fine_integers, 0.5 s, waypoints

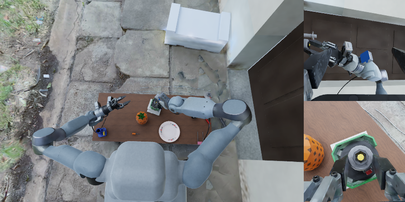R 456 -55 309, 30 40 -87, 81 -59 1, 34. L 441 149 431, 44 -88 19, 7 25 97, 84. Camera 70 -38 1529, 31 1 -95, 3 -100 0
45633,-5525,30884,-25275,-12865,-6717,3380,44099,14860,43118,13117,4388,2403,8431

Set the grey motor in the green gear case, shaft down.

45381,-5374,30543,-26793,-10444,-7114,2000,44094,14846,43131,13116,4384,2398,8468
